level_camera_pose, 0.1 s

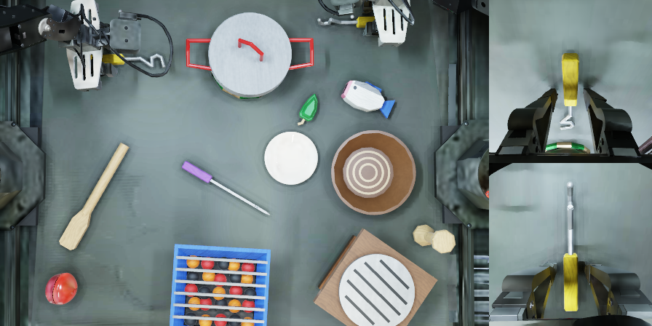R 240 830 297, -18 98 0, -2 0 100, 36. L -246 831 224, 26 96 1, -4 0 100, 35. Camera 844, 1 100 3, 100 -1 0
R560708324482598500498500600036 L439708306526596501496500600035

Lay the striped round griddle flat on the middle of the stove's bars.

R560707324482598499499500600036 L439707306526596501496500600035
